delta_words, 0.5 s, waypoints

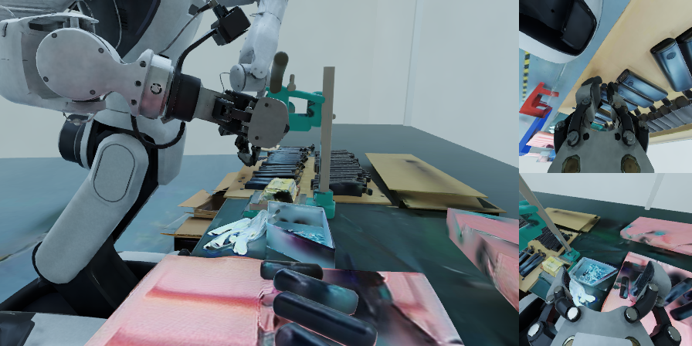R 21 53 487, 92 28 27, 28 1 -96, 120. L -27 230 1030, 0 100 0, 84 0 54, 8. Camera 268, 0 25 97, 100 0 0

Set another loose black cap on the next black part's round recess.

L right 27 up 7 near 3 ccw 5 close 8
